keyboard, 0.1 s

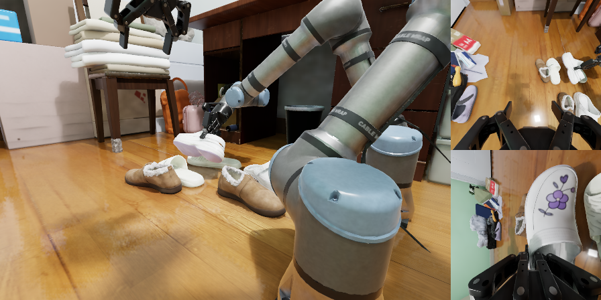R -87 180 865, -49 60 -63, 33 80 50, 11. L -156 -75 473, -35 88 31, 68 1 73, 88. Camera 339, 0 26 97, 100 0 0

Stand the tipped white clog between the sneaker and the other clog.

R> r3 x11
